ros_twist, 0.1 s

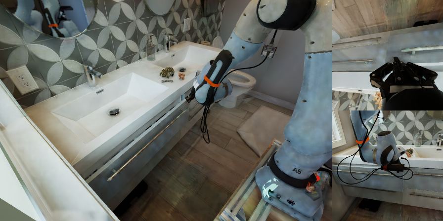R 570 -126 -79, 45 -9 -89, 2 100 -9, 0. Camera 59 527 524, 57 -51 -64, -67 -75 0

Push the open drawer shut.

twist: {linear: {x: 0.058, y: 0.012, z: 0.000}, angular: {x: -0.01, y: -0.02, z: 0.00}}
gripper: {position: 0.000}
